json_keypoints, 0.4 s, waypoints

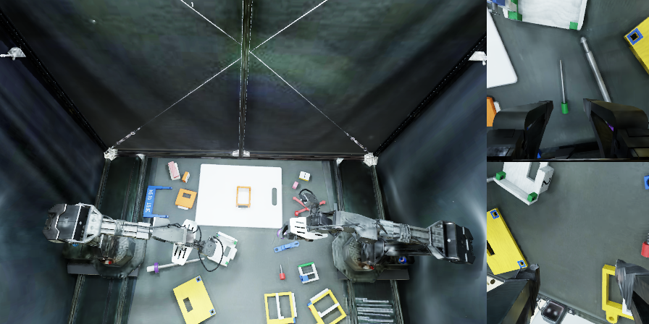R 24 -158 242, -2 52 -85, 1 -85 -52, 46. L 17 206 82, 3 7 -100, -97 23 -1, 38. Camera -177 10 1254, 42 -2 -91, 2 -100 3
{"right": {"points": [26.0, -220.3, 344.6, 23.6, -129.4, 259.7, 24.2, -185.9, 225.0]}, "left": {"points": [13.2, 197.4, 202.1, -11.6, 212.7, 82.1, 45.0, 199.4, 82.9]}}

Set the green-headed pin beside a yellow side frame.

{"right": {"points": [30.9, -219.7, 340.1, 30.8, -129.2, 254.5, 29.3, -186.1, 220.2]}, "left": {"points": [32.0, 253.1, 181.1, 4.7, 261.1, 61.0, 61.9, 253.0, 61.4]}}
